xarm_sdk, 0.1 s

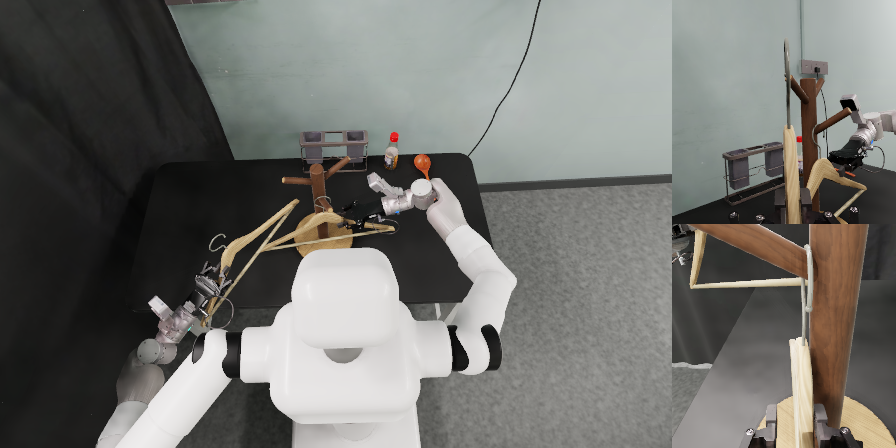R 453 -6 166, -14 96 -26, 99 13 -6, 29. L 260 306 267, 75 -62 24, -64 -77 0, 12. Camera -170 4 1216, 50 1 -87, -3 -100 -2
right.set_servo_cartesian([453.2, -6.2, 165.5, -167.0, -74.5, 84.7])
right.set_gripper_position(356)
left.set_servo_cartesian([259.8, 305.7, 266.7, 0.3, -75.8, 140.2])
left.set_gripper_position(144)

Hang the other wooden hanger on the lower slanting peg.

right.set_servo_cartesian([457.5, -29.3, 186.0, -166.7, -74.7, 82.6])
right.set_gripper_position(366)
left.set_servo_cartesian([222.6, 295.8, 252.6, 2.5, -76.1, 130.7])
left.set_gripper_position(0)
